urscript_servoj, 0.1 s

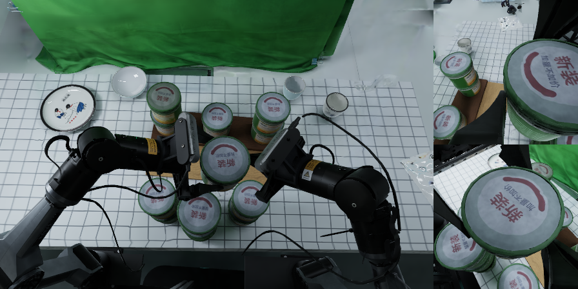R joints 21 64 -81 25 65 -34, 212 -105 372, 41 65 -64, 84 -54 -2, 0. L joints -39 80 -92 -36 64 45, 199 -24 376, 11 -82 -56, -99 -13 -1, 92. Camera 12 -29 938, 38 0 -93, 4 -100 2
servoj([0.3706, 1.1088, -1.4074, 0.4315, 1.1322, -0.5857]) # right
rq_move(255) # right
servoj([-0.6890, 1.3908, -1.6128, -0.6248, 1.1162, 0.7919]) # left
rq_move(17) # left

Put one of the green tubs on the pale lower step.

servoj([0.2067, 1.1625, -1.3754, 0.5630, 1.1388, -0.7649]) # right
servoj([-0.6460, 1.5297, -1.7037, -0.7248, 1.1015, 0.9197]) # left
rq_move(122) # left
